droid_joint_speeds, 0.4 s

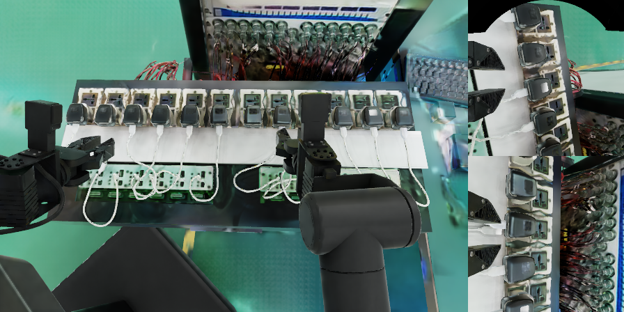R joints -43 -36 49 -105 -56 60 -5, 524 -29 90, 45 50 -74, 74 -67 0, 29. L joints 55 22 -16 -157 44 25 73, 200 241 95, 54 37 -75, 57 -82 1, 27. Camera 229 -148 724, 24 26 -94, 73 -68 0

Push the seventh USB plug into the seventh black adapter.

[0.08, 0.04, -0.02, -0.05, -0.02, -0.01, -0.12, 0.72, 0.38, 0.23, 0.00, -0.03, -0.21, -0.26, -0.27, 0.75]
